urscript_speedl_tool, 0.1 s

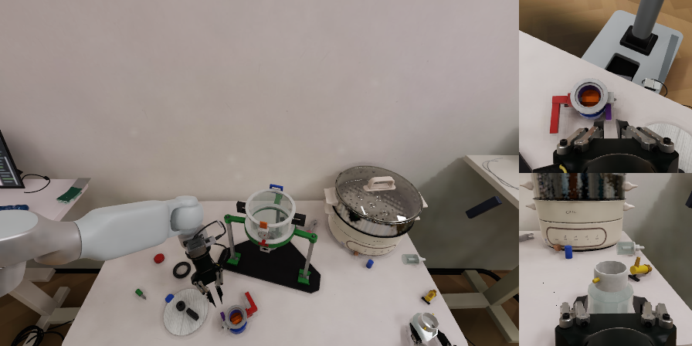R 474 816 256, 7 33 94, 100 1 -8, 63. L -131 757 303, 24 88 -42, -88 2 -48, 18. Camera 833, -1 65 76, 100 1 0

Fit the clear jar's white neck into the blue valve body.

speedl(in_tool([0.022, 0.001, -0.007, 0.00, 0.00, 0.00]), a=5) # right
rq_move(191) # right
speedl(in_tool([0.000, 0.000, 0.000, 0.00, 0.00, 0.00]), a=5) # left
rq_move(204) # left
